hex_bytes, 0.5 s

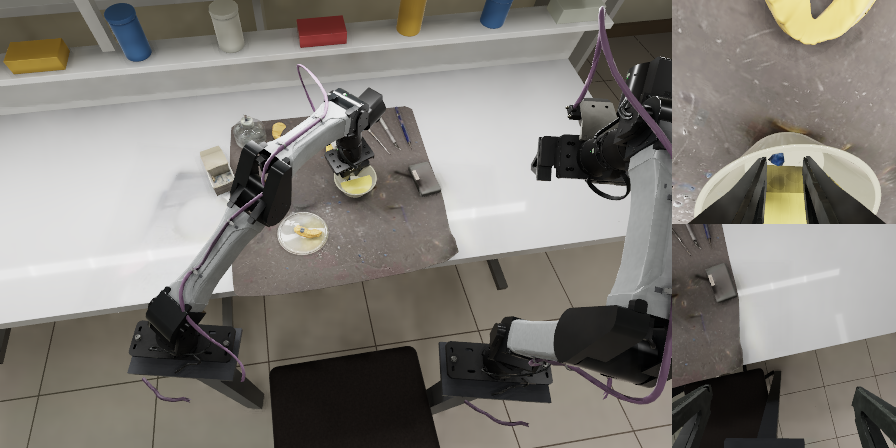R 392 556 422, 4 89 46, 100 0 -7, 90. L 45 841 614, 7 100 7, 88 -9 46, 23. Camera 872, 1 87 49, 100 -1 0

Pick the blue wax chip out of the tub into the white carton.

8008008008008008000007EF7EE818800800800C05
